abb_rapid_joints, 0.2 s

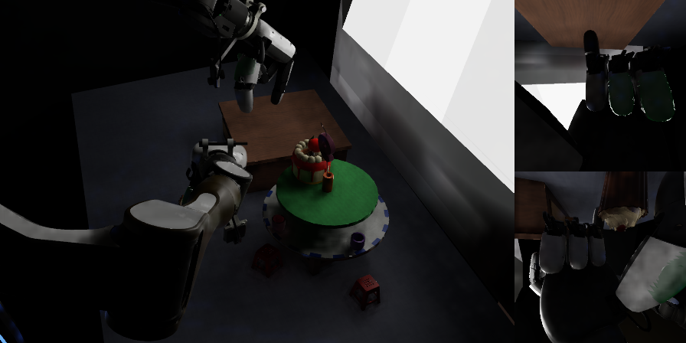R joints -29 -83 68 -81 15 13, 335 61 37, -54 31 -78, -49 -87 0, 76, tips 27 124 71, 30 24 78, 19 75 5, 35 73 -7, 50 72 -24. L joints 2 -65 67 47 63 -15, 495 181 148, 15 -63 -76, 82 50 -26, 69, tips 36 -126 67, 38 -32 72, 19 -76 8, 34 -74 -5, 46 -74 -24. Camera 222 -608 667, 25 73 -64, 95 -32 0
T_ROB_R: MoveAbsJ [-28.6,-83.5,68.1,-81.0,15.3,13.3], vmax, fine, tool0;
T_ROB_R: g_MoveTo 75.5;
T_ROB_R: Set_thumb [26.8,124.1,71.1];
T_ROB_R: Set_index [29.5,24.0,78.3];
T_ROB_R: Set_middle [19.2,75.4,4.9];
T_ROB_R: Set_ring [35.3,73.0,-7.2];
T_ROB_R: Set_little [49.7,72.1,-24.1];
T_ROB_L: MoveAbsJ [2.4,-64.7,67.4,46.7,62.7,-15.4], vmax, fine, tool0;
T_ROB_L: g_MoveTo 69.4;
T_ROB_L: Set_thumb [36.2,-126.0,66.8];
T_ROB_L: Set_index [38.2,-31.9,71.7];
T_ROB_L: Set_middle [19.2,-76.0,8.1];
T_ROB_L: Set_ring [34.1,-73.5,-5.3];
T_ROB_L: Set_little [45.8,-73.7,-24.1];

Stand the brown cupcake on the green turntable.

T_ROB_R: MoveAbsJ [-28.9,-83.6,68.0,-79.4,14.8,11.8], vmax, fine, tool0;
T_ROB_R: g_MoveTo 76.9;
T_ROB_R: Set_thumb [26.9,123.5,71.1];
T_ROB_R: Set_index [29.6,24.6,78.3];
T_ROB_L: g_MoveTo 75.3;
T_ROB_L: Set_thumb [36.3,-125.5,66.9];
T_ROB_L: Set_index [38.2,-32.2,71.7];
